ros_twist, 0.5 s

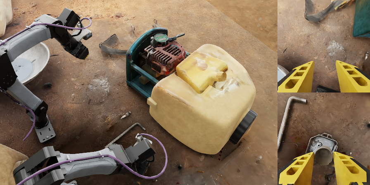R 275 -185 52, 37 20 -91, 49 -87 0, 42. L 288 345 198, 38 15 -91, 34 -94 -1, 47. Camera 97 -489 986, 31 51 -80, 86 -52 0

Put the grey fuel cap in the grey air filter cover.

right_twist: {linear: {x: 0.001, y: 0.000, z: 0.001}, angular: {x: 0.01, y: -0.01, z: 0.00}}
right_gripper: {position: 0.025}
left_twist: {linear: {x: 0.000, y: 0.000, z: 0.000}, angular: {x: 0.00, y: 0.00, z: 0.00}}
left_gripper: {position: 0.047}
